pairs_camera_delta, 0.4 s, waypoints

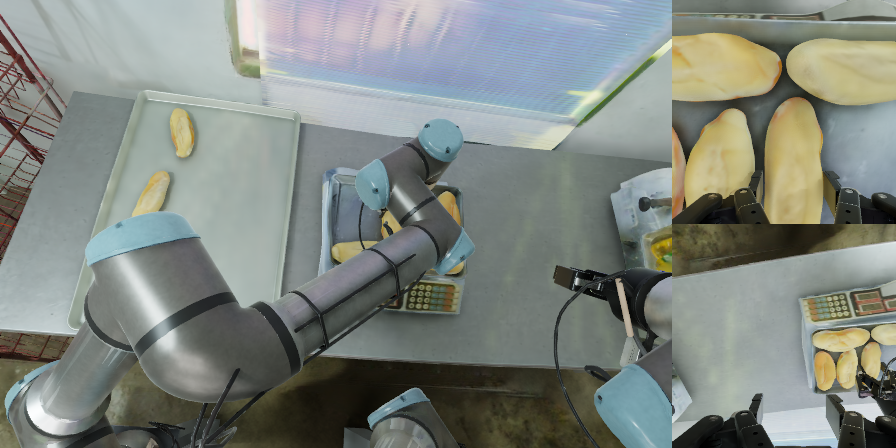R 382 84 625, -2 -6 100, -97 -22 -3, 61. L 139 -24 952, -13 39 91, -99 -8 -11, 58. Camera 972, 13 -39 -91

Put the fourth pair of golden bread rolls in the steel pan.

R: position x=+0 y=+0 z=+0 grip=+1 | L: position x=-8 y=-32 z=-71 rotation rx=+0.0 ry=+0.4 rz=+0.7 grip=-1
